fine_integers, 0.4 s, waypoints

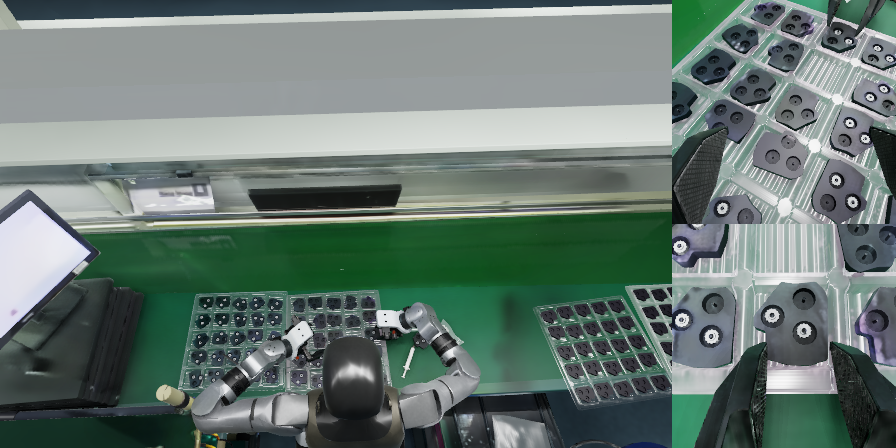R 250 -101 17, -2 65 -76, 100 3 -1, 33. L 221 85 82, 41 -71 -57, -86 -50 1, 81. Camera -128 38 1177, 56 -1 -83, -3 -100 -1
25027,-10078,1676,-17863,-18309,-6484,3269,22123,8519,8225,21094,-12039,11014,8064

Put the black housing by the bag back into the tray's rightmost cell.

24848,-10158,1250,-17765,-18351,-6300,4769,22172,8560,8222,21099,-12028,11006,8215
